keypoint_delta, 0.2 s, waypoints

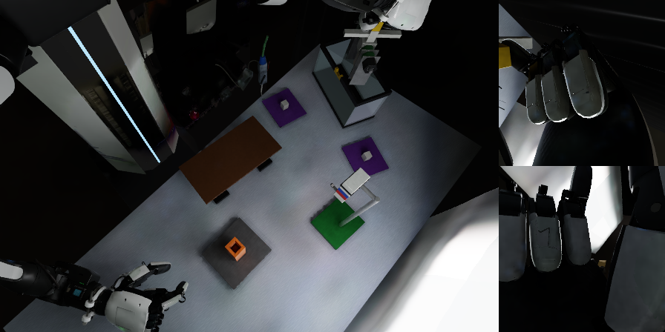R -173 770 24, 70 12 70, -71 18 68, 44, tips 39 102 69, 40 34 75, 23 74 8, 39 72 -5, 53 72 -17. L 279 538 541, 0 100 7, 100 0 0, 16, tips 31 -94 70, 31 -51 72, 19 -74 9, 32 -73 -5, 47 -73 -20. Camera 857, 0 93 36, 100 0 0

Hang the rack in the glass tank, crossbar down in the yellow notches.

R500500500505499496495501504t500499500i500501500 L513510529481500502514500498i500500500
